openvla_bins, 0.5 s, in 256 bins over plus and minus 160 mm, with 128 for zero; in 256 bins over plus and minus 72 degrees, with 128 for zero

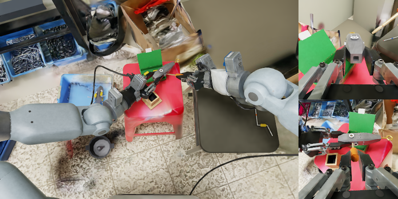R 108 -84 782, -63 -18 75, 70 -56 45, 13. L 36 -96 851, 69 -55 47, 70 66 -27, 29. Camera 1285, -1 -31 -95

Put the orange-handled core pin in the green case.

125 127 131 128 128 128 0 129 128 127 154 108 145 0
